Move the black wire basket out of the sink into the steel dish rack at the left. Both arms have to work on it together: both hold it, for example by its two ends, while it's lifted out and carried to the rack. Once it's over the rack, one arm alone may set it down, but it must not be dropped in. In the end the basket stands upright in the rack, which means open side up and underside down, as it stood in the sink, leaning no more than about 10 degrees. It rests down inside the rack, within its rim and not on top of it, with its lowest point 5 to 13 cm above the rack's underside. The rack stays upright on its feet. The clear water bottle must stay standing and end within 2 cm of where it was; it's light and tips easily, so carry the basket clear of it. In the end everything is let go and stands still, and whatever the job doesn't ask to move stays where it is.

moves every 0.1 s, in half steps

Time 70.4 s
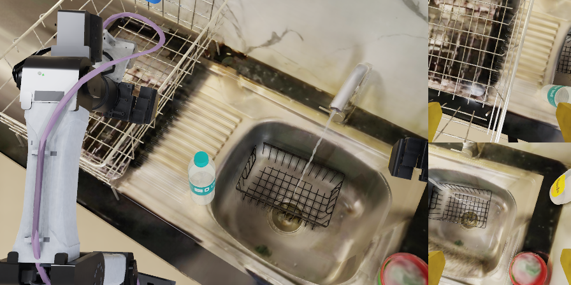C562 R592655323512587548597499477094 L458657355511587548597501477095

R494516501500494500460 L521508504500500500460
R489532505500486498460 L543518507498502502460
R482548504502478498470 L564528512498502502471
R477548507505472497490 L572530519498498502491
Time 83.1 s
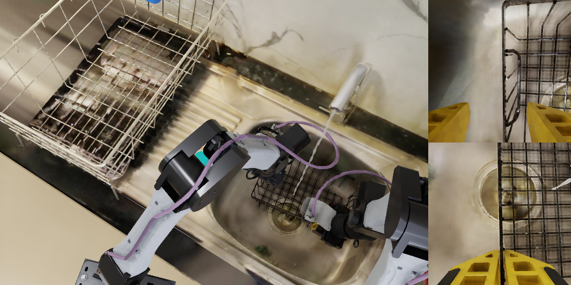C562 R567760330460587529542489590003 L532751364500594534590515459047

R497498505
R497498505
R499498504
hold
hold
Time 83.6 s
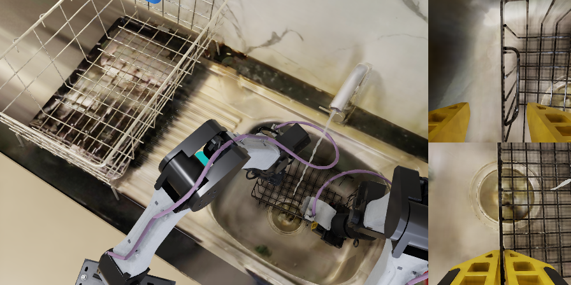C562 R567760331460586530542488590003 L532751364500594534590515459047

hold
hold
L504504499502500498500
L507508496
L507520496
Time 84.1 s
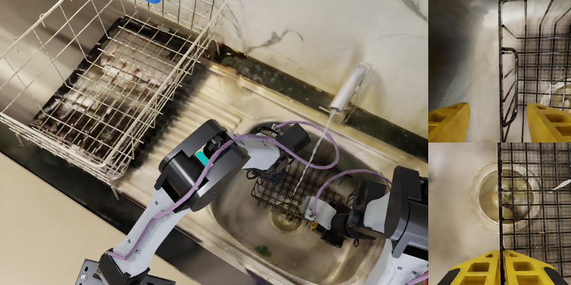C562 R567760331460586530542488590003 L532751364501594534590514459047

L505532497502500498500
L503542495
L499546494
L496542493
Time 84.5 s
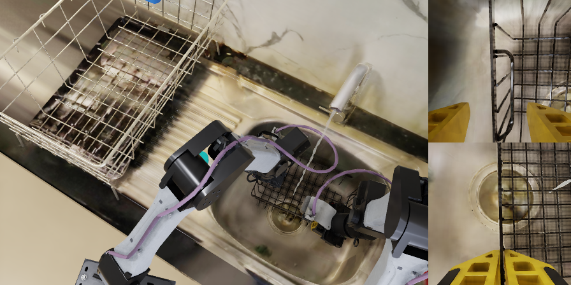C562 R567760331460586530542488590003 L533756365501594535590514459047

L494540491500500500500
L492532492498500502494
L492524492498500502494
L494516491498500502489
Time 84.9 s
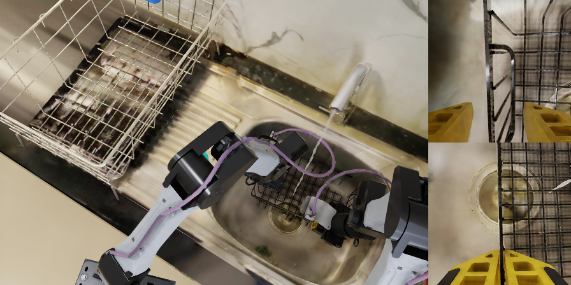C562 R567760331460586530542488590003 L533760364501594534590514459040

L494512493500500500489
L496510493500500500489
L494510491498500502489
L494510491498500502489
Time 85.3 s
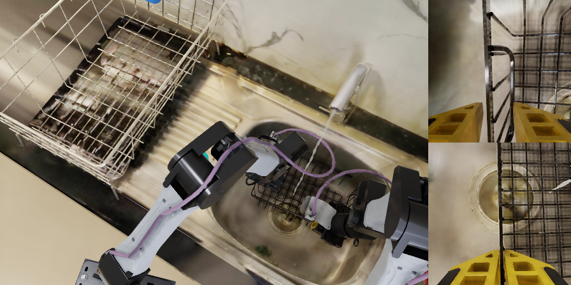C562 R567760331460586530542488590003 L533760364501594534590514459023

L494510491498500502489
L492510492498500502489
L494508493498500502491
L497506497500500500494
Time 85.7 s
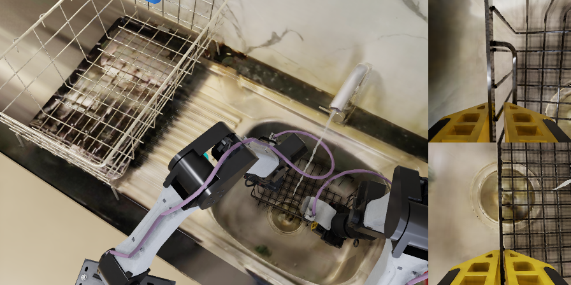C562 R567760331459586530542489590003 L532761363500594534590515459009

L500504498500500500495
L500504498500500500495
L500502498498502500495
R500488502 L500488498498502502504
R498474500 L497472497
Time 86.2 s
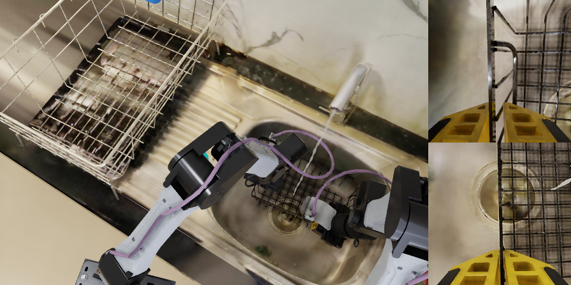C562 R567760331460587529542489590003 L532761363501594534590514459008

R500448500 L497446497
R501422504 L498418500
R500398508 L497390505501500494500
R498388511 L497378505497500488500
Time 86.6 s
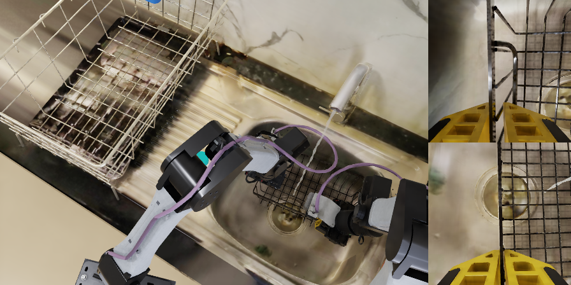C562 R567750330461587529543489590003 L533752363503594533591511459008

R496386509 L495378503491500477500
R495390505 L497382497483502471500
R494426499 L496418491485504479500
R493458497497500507500 L493454485487504488500
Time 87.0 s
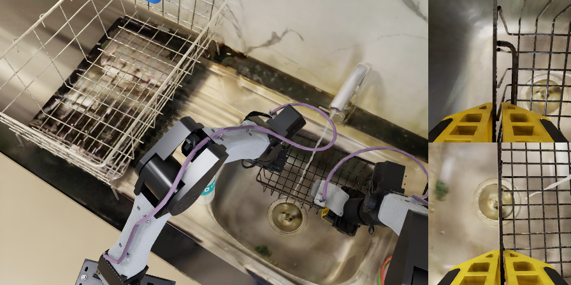C562 R568735332462587531543487589003 L534737365516594530592497460005

R491484496497500505500 L490480484491504498504
R491490496 L491486488494504501500
R495490503 L493482495
R497488507 L494480499
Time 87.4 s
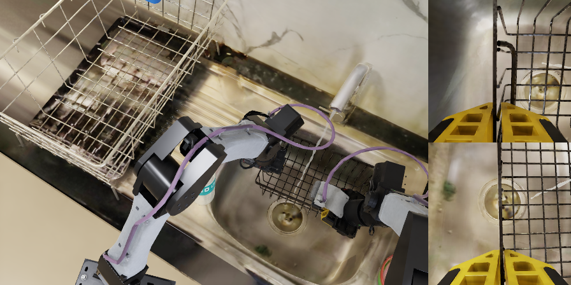C562 R567735330460587528543490590003 L533737363516595526592496460005

R500488508 L496480501
R500488510 L498480500
R503490512 L500482502
R505492511 L500488502
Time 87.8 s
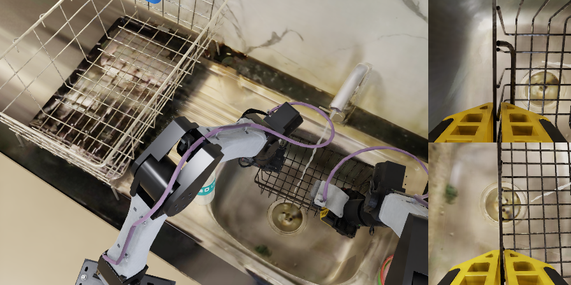C562 R566734330459586529543490590003 L532736363516595526591496459005

R506496509 L500494502
R506500507
R505500505
R505500505
R505500505
R505500505
R505502503
R504502501
R504502501
R502502502
R502502502
R502502502
R504502501
R504502501
R504502501
R504482489500500502500 L503482485495500495500
